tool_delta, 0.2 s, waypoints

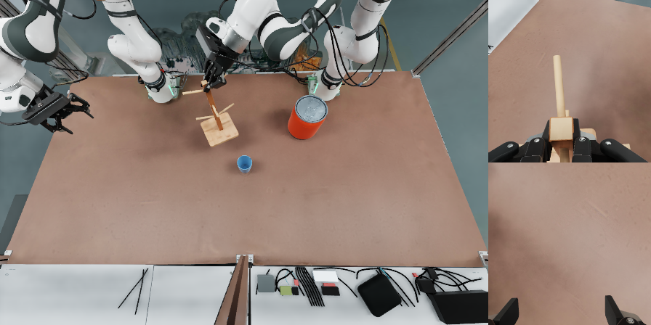R -636 639 386, 13 98 -11, -69 1 -72, 89. L -159 588 513, -60 75 -29, -41 1 91, 23. Camera 1067, -2 94 34, 100 2 0

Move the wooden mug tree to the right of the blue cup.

R503503494499500500500 L526524551504500493477
